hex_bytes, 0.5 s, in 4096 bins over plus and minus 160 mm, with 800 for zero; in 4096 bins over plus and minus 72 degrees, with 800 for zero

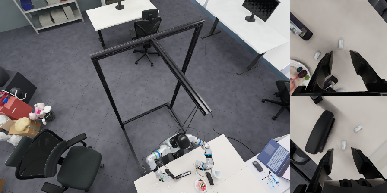R 199 1746 23, 42 90 -12, -30 1 -95, 44. L 568 1759 145, -27 95 15, 42 -2 91, 45. Camera 1800, 0 87 49, 100 0 0

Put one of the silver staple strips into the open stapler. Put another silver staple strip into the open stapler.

7C67F28637FA7DA8137367F780D8417FB7E980C707
